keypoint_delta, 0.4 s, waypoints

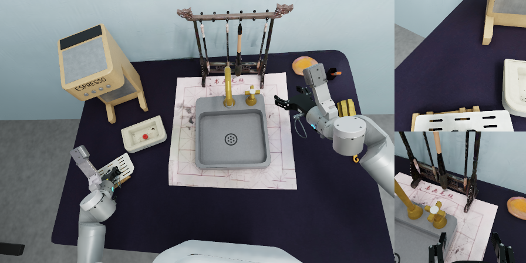R 198 671 361, -28 56 78, 94 -1 34, 72. L -478 815 150, -34 77 54, 85 1 53, 13. Camera 860, -15 93 34, 99 16 0

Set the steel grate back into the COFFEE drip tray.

R500500500496500499505500502 L598483595527499509530499524
